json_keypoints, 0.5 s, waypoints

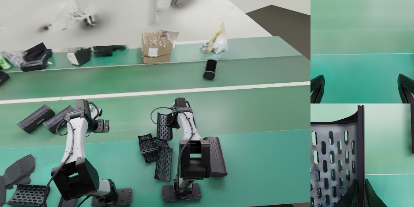R 344 -168 125, 33 20 -92, -10 -96 -25, 9. L 308 248 189, 32 -1 -95, -1 -100 0, 98. Camera -119 -62 896, 64 -2 -77, -6 -100 -3
{"right": {"points": [304.0, -192.7, 235.0, 345.4, -154.2, 128.2, 342.5, -182.5, 120.9]}, "left": {"points": [270.4, 248.4, 303.2, 308.0, 189.0, 189.6, 308.8, 306.5, 189.2]}}

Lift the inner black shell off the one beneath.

{"right": {"points": [354.4, -210.0, 216.9, 392.7, -182.7, 106.0, 391.2, -202.3, 102.5]}, "left": {"points": [239.6, 203.6, 295.3, 274.0, 147.2, 182.1, 278.4, 253.1, 180.2]}}
